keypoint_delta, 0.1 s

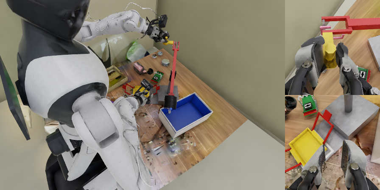R 44 739 531, 56 46 69, 71 16 -68, 26. L 156 546 833, 89 45 -6, -23 33 -92, 16. Camera 919, 0 81 58, 100 0 0

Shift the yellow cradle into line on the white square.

R501515543524542458509541434 L497508506500503509497507500
